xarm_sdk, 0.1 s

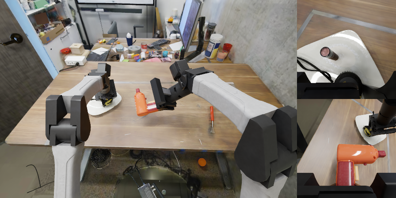R 435 -18 140, 13 67 -73, 90 22 37, 37. L 567 278 38, 54 26 -80, 35 -93 -6, 59. Camera 15 27 623, 69 1 -72, 2 -100 0
right.set_servo_cartesian([434.8, -17.6, 140.5, 153.1, -35.0, 120.1])
right.set_gripper_position(422)
left.set_servo_cartesian([566.6, 277.7, 38.5, -175.5, -36.5, 17.8])
left.set_gripper_position(674)

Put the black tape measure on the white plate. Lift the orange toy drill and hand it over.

right.set_servo_cartesian([433.8, -9.0, 148.8, 150.6, -32.0, 125.3])
right.set_gripper_position(0)
left.set_servo_cartesian([569.9, 283.6, 37.4, -173.9, -36.8, 17.2])
left.set_gripper_position(206)
